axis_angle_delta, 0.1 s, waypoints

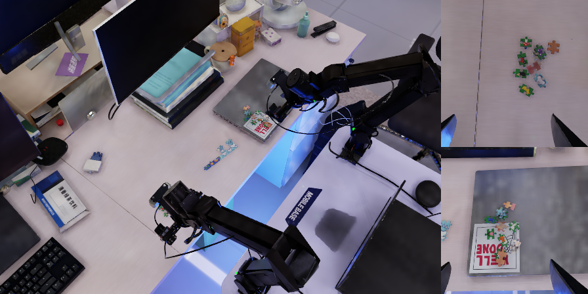R 273 -194 130, 66 3 -75, 0 -100 -4, 87. L 287 299 90, 52 0 -86, 3 -100 2, 87. Camera -120 610 1219, 33 -43 -84, -79 -61 0

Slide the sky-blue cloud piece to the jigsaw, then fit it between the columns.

right position: 0.3 2.5 -2.2; rotation: -0.16 0.99 -0.03 11.1
left position: 0.1 -0.1 -4.2; rotation: 0.14 0.98 -0.11 7.4
